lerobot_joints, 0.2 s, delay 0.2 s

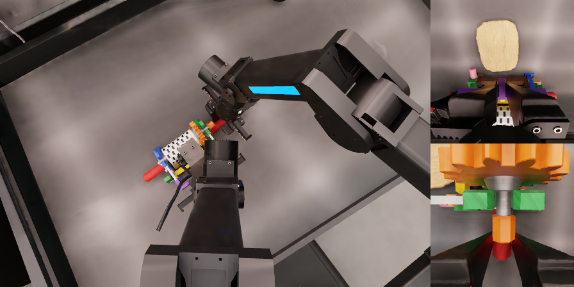R joints 13 176 119 -28 -16 102, 454 -97 34, -1 26 -96, 100 3 0, 23. L joints -38 149 77 -5 -10 -37, 348 11 102, 24 1 -97, -2 100 0, 10. Camera 298 22 767, 16 -11 -98, -58 -81 -1
{"right_j1.pos": 12.5, "right_j2.pos": 176.0, "right_j3.pos": 118.6, "right_j4.pos": -28.4, "right_j5.pos": -15.7, "right_j6.pos": 102.2, "right_grip.pos": 27, "left_j1.pos": -38.1, "left_j2.pos": 149.3, "left_j3.pos": 76.8, "left_j4.pos": -5.4, "left_j5.pos": -10.3, "left_j6.pos": -37.4, "left_grip.pos": 12}

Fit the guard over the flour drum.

{"right_j1.pos": 12.5, "right_j2.pos": 176.0, "right_j3.pos": 118.6, "right_j4.pos": -28.4, "right_j5.pos": -15.7, "right_j6.pos": 102.2, "right_grip.pos": 0, "left_j1.pos": -37.3, "left_j2.pos": 150.1, "left_j3.pos": 78.6, "left_j4.pos": -6.1, "left_j5.pos": -10.4, "left_j6.pos": -36.1, "left_grip.pos": 0}
